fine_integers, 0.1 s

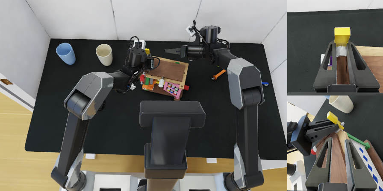R 508 -58 200, 22 93 -31, 57 -38 -73, 21. L 508 37 166, 81 -31 -49, -24 -95 20, 18. Camera -30 40 968, 39 1 -92, 1 -100 -1
50803,-5798,19968,-18802,-4391,-6270,2127,50790,3688,16564,24815,-1575,13849,1801

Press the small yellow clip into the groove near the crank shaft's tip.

50795,-5798,19963,-18799,-4395,-6266,2162,50753,3643,16085,24871,-1649,13716,0
